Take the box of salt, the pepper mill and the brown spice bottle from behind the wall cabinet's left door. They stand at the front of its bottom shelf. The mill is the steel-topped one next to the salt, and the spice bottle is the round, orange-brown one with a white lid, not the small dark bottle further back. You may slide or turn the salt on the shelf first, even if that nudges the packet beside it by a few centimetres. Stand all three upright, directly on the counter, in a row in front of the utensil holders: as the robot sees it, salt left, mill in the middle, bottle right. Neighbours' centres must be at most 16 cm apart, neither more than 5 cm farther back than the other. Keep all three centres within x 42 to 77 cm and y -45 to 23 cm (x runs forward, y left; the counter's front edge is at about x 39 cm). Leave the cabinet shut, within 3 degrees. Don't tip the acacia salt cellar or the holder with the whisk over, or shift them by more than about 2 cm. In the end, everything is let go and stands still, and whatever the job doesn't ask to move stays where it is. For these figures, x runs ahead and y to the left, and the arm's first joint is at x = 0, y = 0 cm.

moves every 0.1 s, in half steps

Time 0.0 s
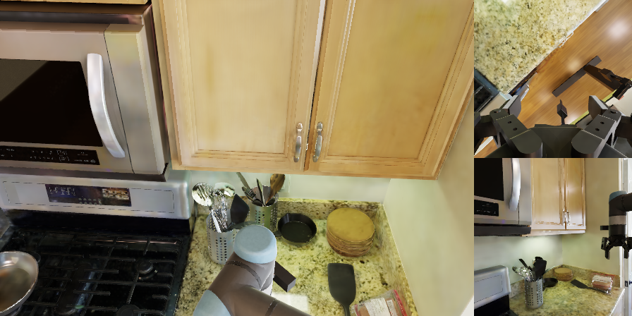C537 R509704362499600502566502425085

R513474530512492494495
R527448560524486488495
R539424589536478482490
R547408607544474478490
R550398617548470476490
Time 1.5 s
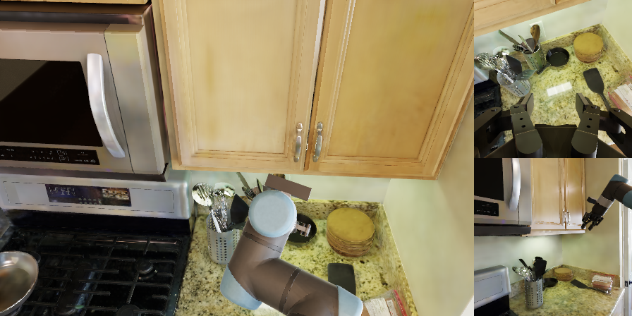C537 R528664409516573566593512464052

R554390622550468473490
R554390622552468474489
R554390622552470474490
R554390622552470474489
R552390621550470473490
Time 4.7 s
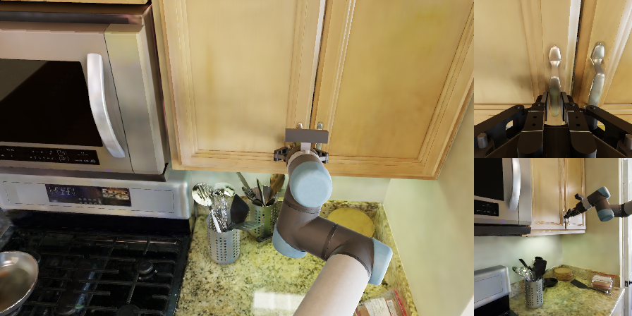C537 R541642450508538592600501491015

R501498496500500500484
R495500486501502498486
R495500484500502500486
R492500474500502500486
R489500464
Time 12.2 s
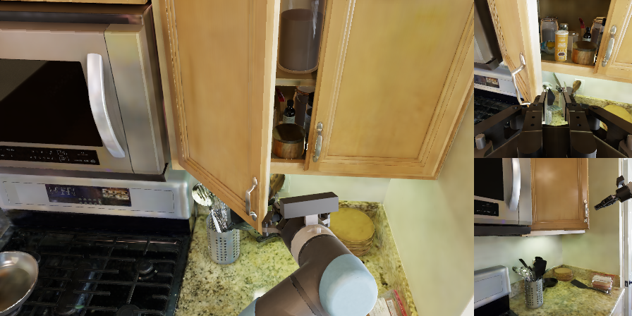C537 R525636390483538591598500518021

R512500521500482500500
R508500519500486500500
R507500518503486500500
R505498516503488500500
R505498514503488500500
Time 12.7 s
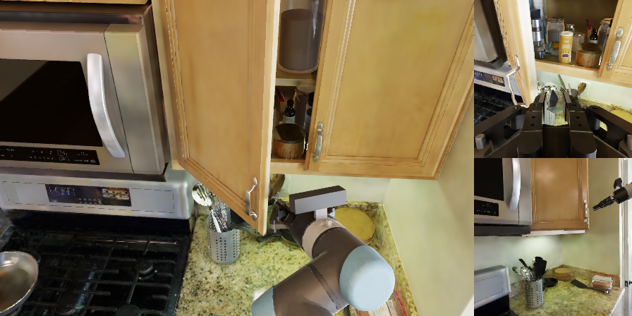C537 R527636393476538590597500526021

R505498514500490500500
R503498512500490500500
R504500511500490500500
R503500510500492500500
R503500510500492500500
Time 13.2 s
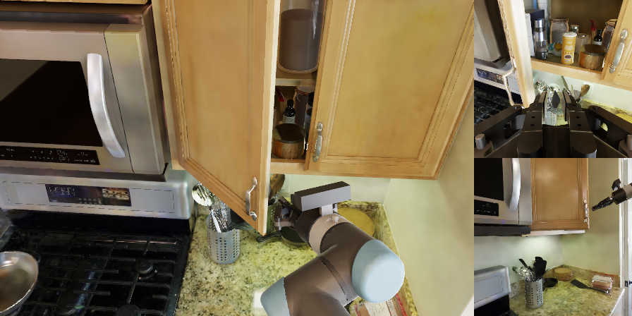C537 R528636395472537588595500530021

R501498508500494500500
R501498508500494500500
R501498508500494500500
R501498508500494500500
R502498507500494500500
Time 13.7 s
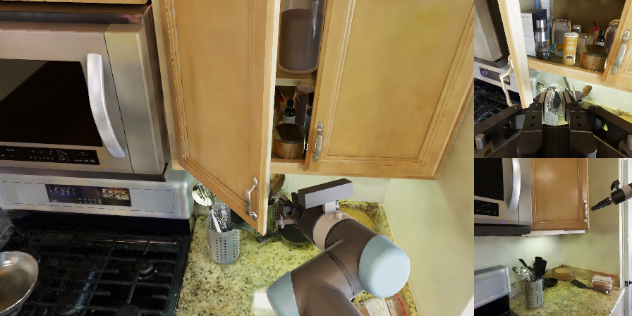C537 R529636396469538587594500533021

R501498506500494500500
R501498506500494500500
R501498506500494500500
R500500507500494500500
R500500507
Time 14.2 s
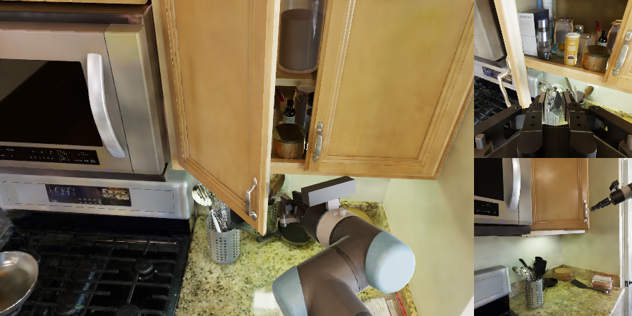C537 R529636397467538586593501536021

R501500506
R499498504
hold
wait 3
R494500511
R491500523
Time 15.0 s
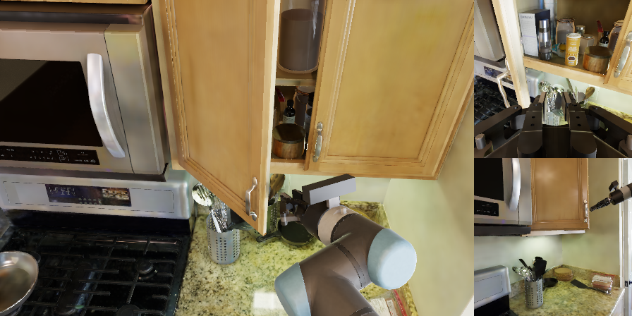C537 R529636398466538586593500537021

R488500533
R486502539
R485504544
R485504544
R477504528
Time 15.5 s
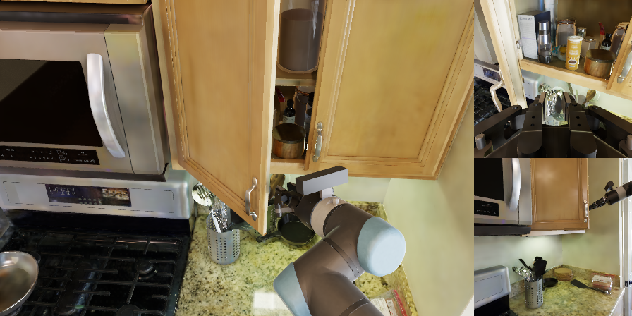C537 R527635404466538586593500537021

R470504513
R464504498
R460504487
R468504486
R467504481500502500506
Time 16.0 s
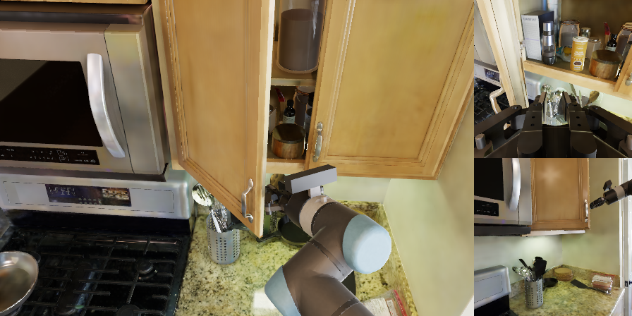C537 R522636404465538586593500537021

R468504476500504500506
R466504472500506500506
R464502471500508500506
R463502470500510500500
R464502468500510500500
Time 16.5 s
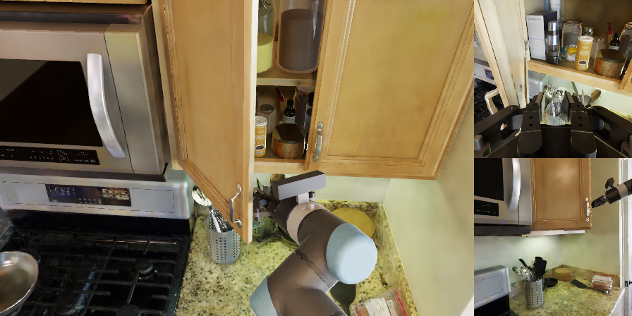C537 R517636401468537587594501535027

R469502472500508500500
R467504473500508500506
R466504475500508500506
R465504474500508500506
R462504474500510500505
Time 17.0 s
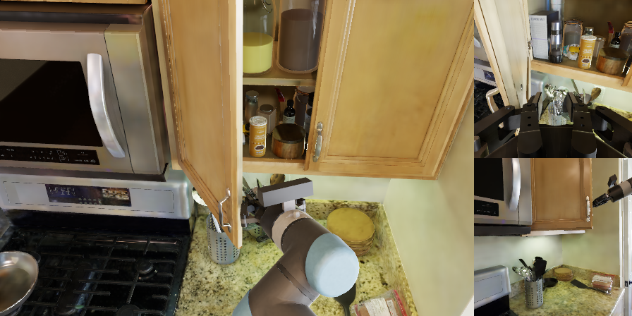C537 R512636397471537588595501531032

R460502473500510500500
R460502473500510500500
R465502477500508500500
R465504477498508499505
R464504478498508499505
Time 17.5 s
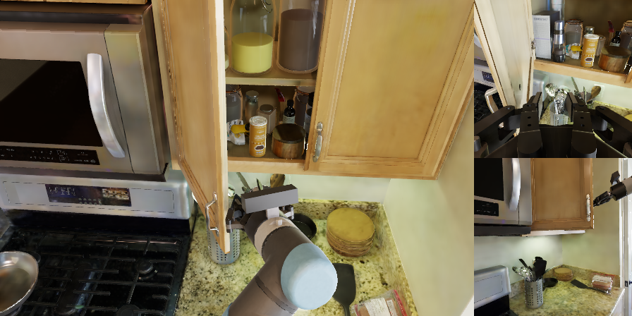C537 R506636393475537589596501527032

R461504479498508499505
R458504479500510500505
R457502478500510500500
R457502478500510500500
R464502481500508500500
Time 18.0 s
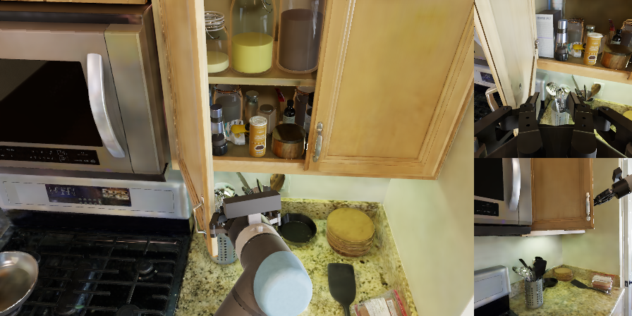C537 R500636390479538590597500523037

R463502483500508500506
R462502484500508500506
R458502483500508500506
R456502482501510498506
R456502482501510498500
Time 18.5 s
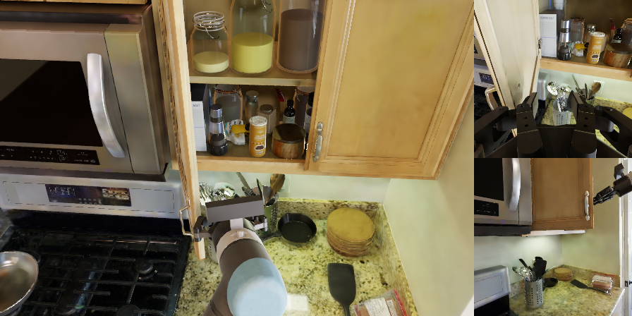C537 R494636388483538591598500519043

R455502484501510498500
R464502485500508500500
R462502487500508500505
R460502487500508500505
R457502488500508500505
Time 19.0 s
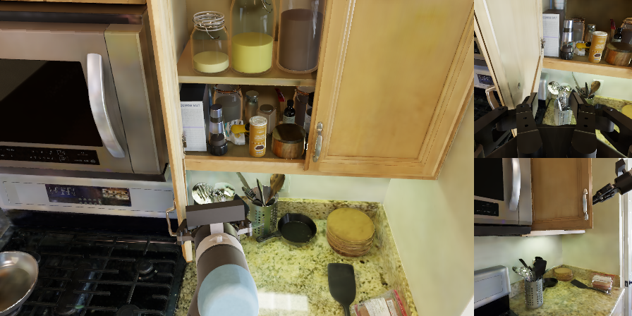C537 R488636386486538592599500515046

R454502488502510501505
R454502488502510501500
R454504491502510501500
R463504493500508500500
R462504494500508500506
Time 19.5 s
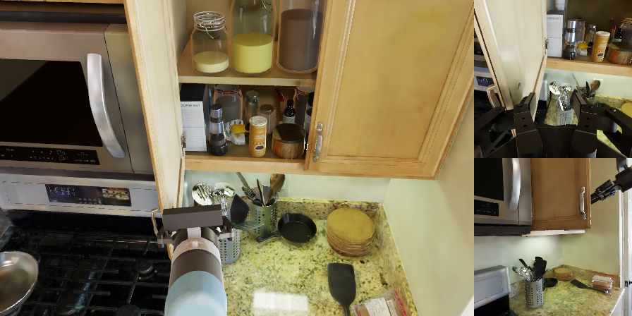C537 R480636384490537592599500510048

R462504494500508500506
R458504496500508500506
R458502496500510500505
R458500496500510500500
R460500497502508501500
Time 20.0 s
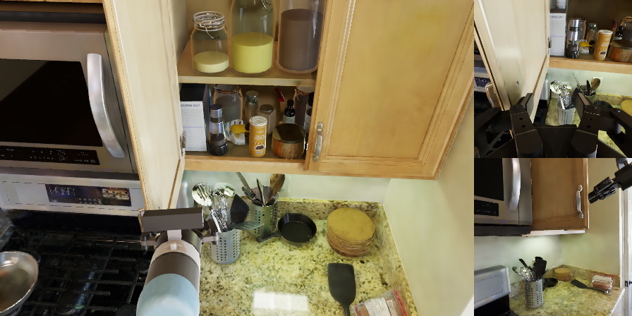C537 R474636383494538592600500506054

R462500497502508501500
R471500499502506501500
R510478507502502501509
R546458515500500500509
R552460514500498500509
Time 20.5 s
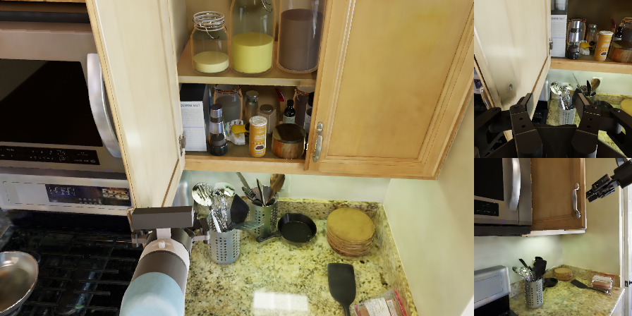C537 R473634384496538593600500505058

R544468511500498500509
R529478504
R516488502
R508494499
R506496499
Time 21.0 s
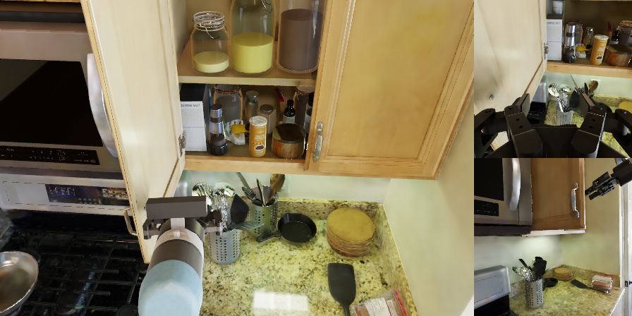C537 R477631385495538592600500506063

R504498498
hold
hold
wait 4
R503500512
R517492545
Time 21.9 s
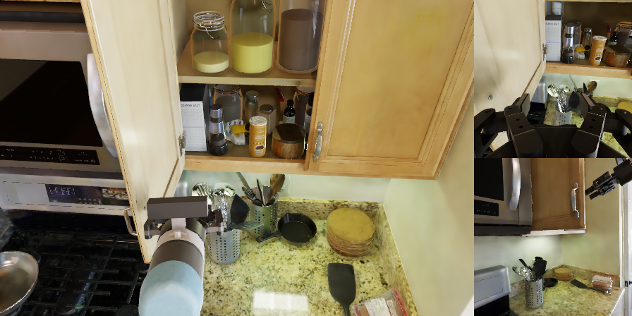C537 R477631385495537593600500505063

R538486593502502501500
R565482651502504501500
R595486708503506500500
R622498752504508501500
R602504708503506500500
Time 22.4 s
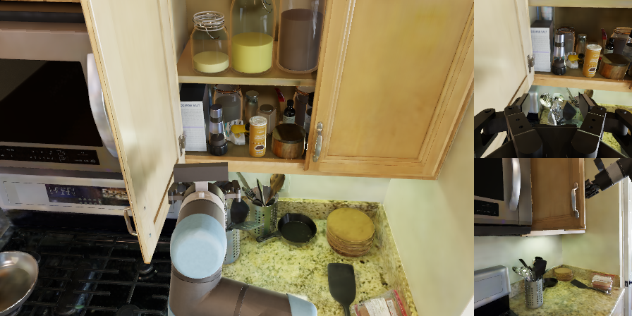C537 R487629408497537593600500503063

R619524725503506500500
R630546734503506500500
R606542686
R617558694503506500500
R616570686503506500500
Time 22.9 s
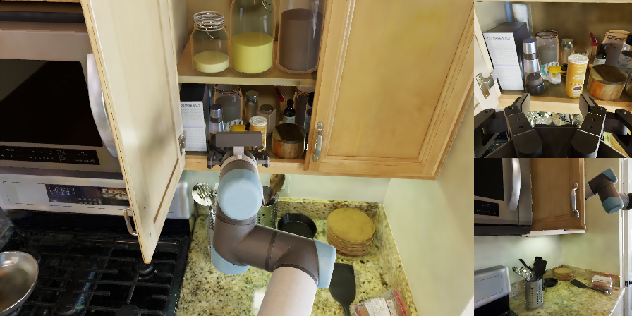C537 R504634439500535593600500500063

R613576673
R595568640
R567552597
R541532558
R525518531
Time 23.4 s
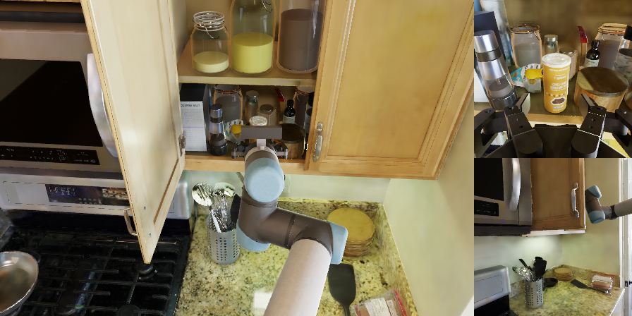C537 R516643458502535594600500498063

R514508515
R508504509
R506502505
R505502504
hold
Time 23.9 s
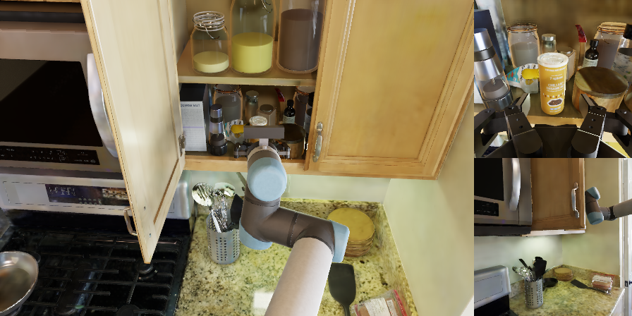C537 R518644459502535594600500498063

hold
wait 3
R497500510
R496500522
R495500534
R493502540
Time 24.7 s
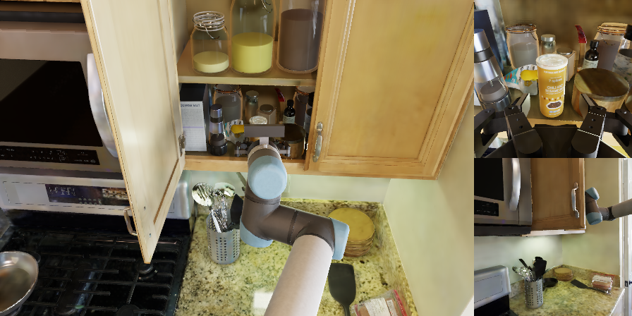C537 R518644461502535594600500498063

R493502542
R494502545
R495504546
R496504549
R497504550
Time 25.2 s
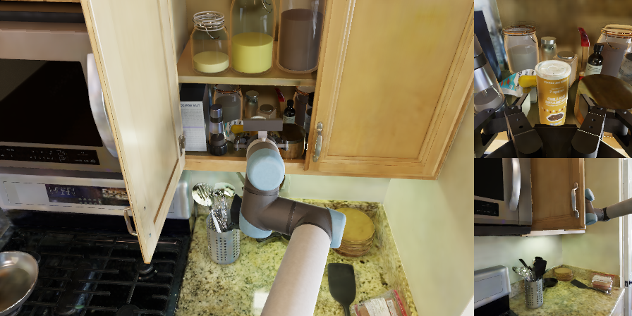C537 R518644468502534594600499498063

R497504550
R497504550
R497504545
R497504540
R496504529499500502483
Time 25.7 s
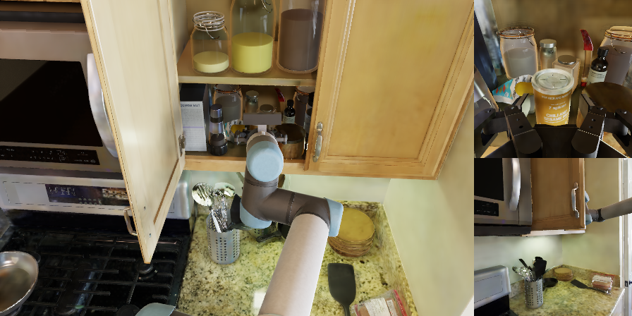C537 R518644475502534594600499498063

R497504520499500502483
R496504512499500502460
R497502508500500500460
R496502505500500500460
R495502504500500500460
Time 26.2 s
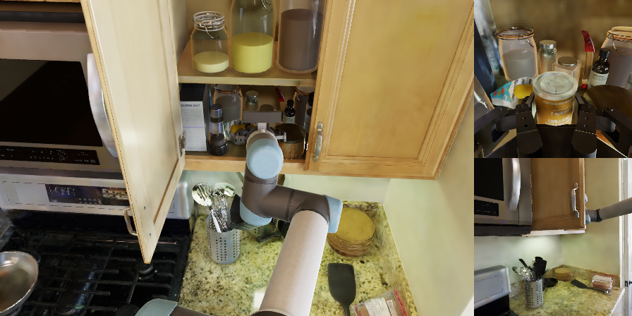C537 R518644477502534594600500498044

R496484502500500500460
R496464502500500500460
R497446470
R498432439
R498422406
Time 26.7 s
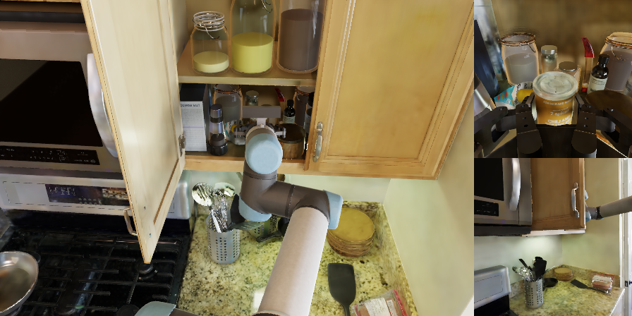C537 R517639475502535594600500498044

R499416384
R499416374
R499416367
R499436397
R499456427
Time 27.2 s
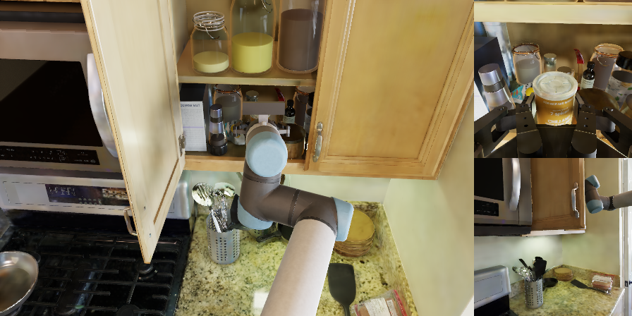C537 R517628458502534594600500498044

R501474456
R501486476
R501492486
R502496491
hold
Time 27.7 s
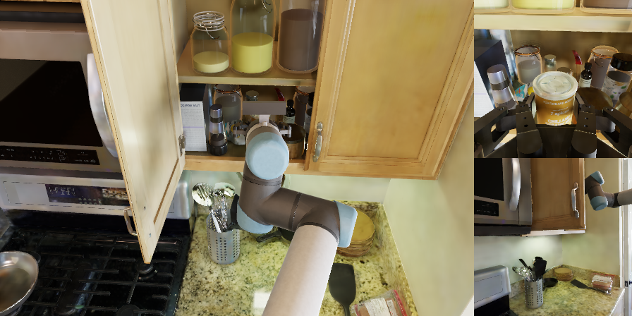C537 R517625454502534594600500498044

hold
hold
R499502504
R499502504
R499502504
R499502504
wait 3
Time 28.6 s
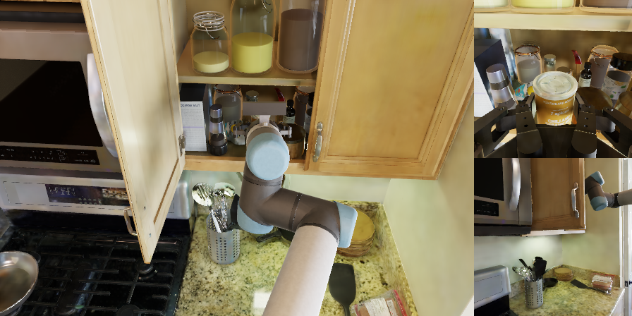C537 R517625454502534594600500498044

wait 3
R505510496500502500490
R517542488499508502490
R530590473499514502490
R545642453499524502490
R554686428500530500490
R558716401500536500490
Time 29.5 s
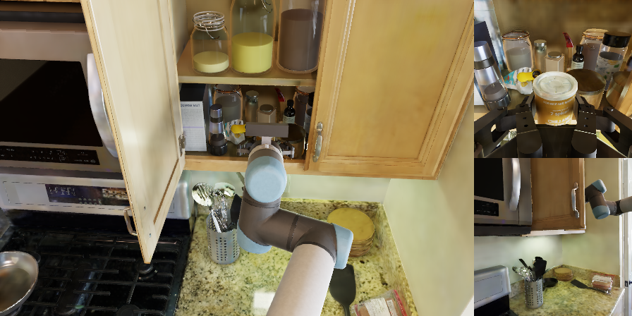C537 R521640450509535593599500490044

R555728379500538500490
R541678398500530500490
R533664392500528500490
R524640398500524500490
R517614413500520500490
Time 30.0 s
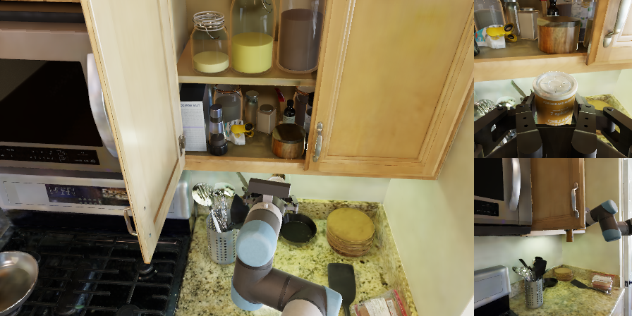C537 R527668435524535591597500474044

R513580435500514500490
R508548459500510500490
R505526476
R504512485
R502506491
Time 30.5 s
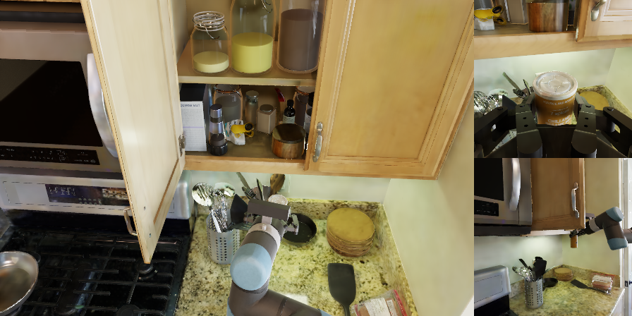C537 R528676429528535589595500470044

R502502494
R501500496
hold
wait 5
R502508504
R510526513
